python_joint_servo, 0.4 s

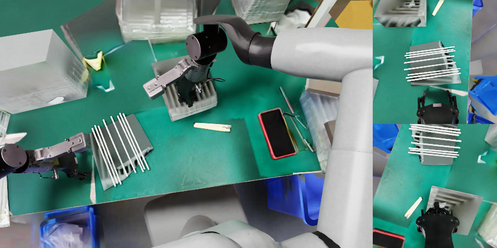R joints 97 34 -122 -82 45 17 52, 445 -110 95, -6 33 -94, 98 19 1, 0. L joints -76 67 102 -96 -24 20 -54, 374 255 47, 0 -34 -94, -100 -1 0, 70. Camera 142 -52 860, 28 -5 -96, -34 -94 -5
right.servo_j([1.701, 0.587, -2.128, -1.423, 0.784, 0.296, 0.903])
right.gripper.move(0.000)
left.servo_j([-1.330, 1.171, 1.779, -1.679, -0.426, 0.341, -0.951])
left.gripper.move(0.070)

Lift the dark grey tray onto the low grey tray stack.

right.servo_j([1.668, 0.484, -2.087, -1.472, 0.831, 0.401, 0.822])
left.gripper.move(0.071)
